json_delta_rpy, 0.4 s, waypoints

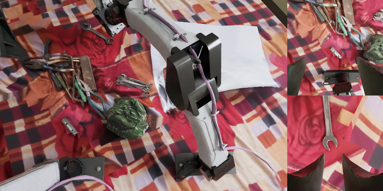R 522 101 107, 47 51 -72, 74 -67 1, 29. L 278 277 326, 46 1 -89, 0 -100 -1, 87. Camera 104 -8 584, 27 -3 -96, -4 -100 2

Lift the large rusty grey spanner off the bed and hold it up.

{"right": {"position": {"x": 8.3, "y": 25.6, "z": -3.7}, "rotation": {"roll": 1.0, "pitch": -1.3, "yaw": 4.2}, "grip": 0.32}}
